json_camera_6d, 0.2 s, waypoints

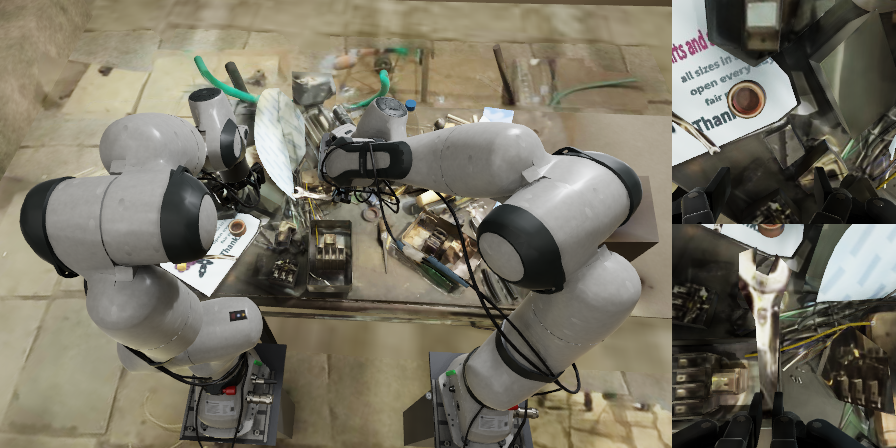R 1 -73 1122, -32 47 82, 5 -86 51, 13. L -248 -62 1145, 7 60 80, 79 -52 31, 69. Camera 1115, -1 -51 -86
{"right": {"position": [0.001, -0.073, 1.122], "rotation": [-0.946, -0.206, -0.251, 0.052, -0.859, 0.509], "gripper": 0.013}, "left": {"position": [-0.248, -0.062, 1.145], "rotation": [-0.603, -0.612, 0.512, 0.794, -0.520, 0.315], "gripper": 0.069}}

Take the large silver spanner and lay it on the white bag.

{"right": {"position": [0.001, -0.073, 1.121], "rotation": [-0.947, -0.215, -0.239, 0.066, -0.858, 0.510], "gripper": 0.000}, "left": {"position": [-0.212, -0.075, 1.118], "rotation": [-0.760, -0.428, 0.489, 0.629, -0.674, 0.387], "gripper": 0.067}}
